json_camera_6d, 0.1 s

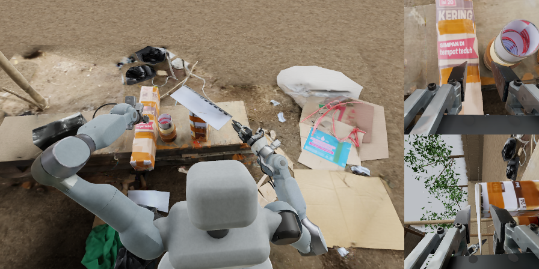R 161 -58 1124, -61 -66 45, 1 56 83, 28. L -308 -74 1185, 4 2 100, 100 2 -4, 31. Camera 1186, -2 -56 -83
{"right": {"position": [0.161, -0.058, 1.124], "rotation": [0.793, -0.511, 0.332, 0.010, 0.555, 0.832], "gripper": 0.028}, "left": {"position": [-0.308, -0.074, 1.185], "rotation": [0.023, -0.999, 0.023, 0.999, 0.022, -0.037], "gripper": 0.031}}

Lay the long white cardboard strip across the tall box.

{"right": {"position": [0.166, -0.054, 1.120], "rotation": [0.794, -0.512, 0.329, 0.011, 0.553, 0.833], "gripper": 0.028}, "left": {"position": [-0.308, -0.074, 1.185], "rotation": [0.024, -0.999, 0.023, 0.999, 0.023, -0.035], "gripper": 0.032}}
